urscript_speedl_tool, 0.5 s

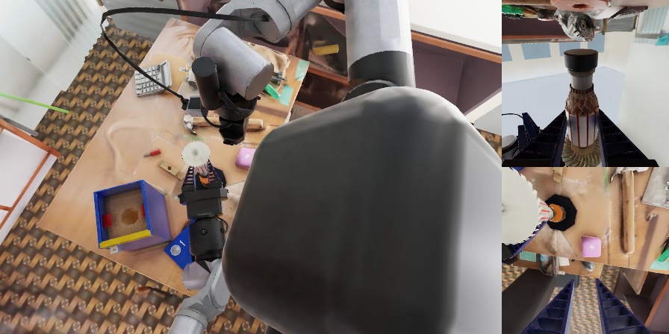R -30 648 304, -7 100 1, 19 0 98, 31. L -133 705 250, -14 0 99, -99 1 -14, 38. Camera 889, 0 95 32, 100 0 0

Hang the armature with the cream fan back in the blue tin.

speedl(in_tool([0.081, -0.062, -0.105, -0.12, 0.21, 0.53]), a=5) # right
rq_move(181) # right
speedl(in_tool([0.000, 0.000, 0.000, 0.00, 0.00, 0.00]), a=5) # left
rq_move(255) # left
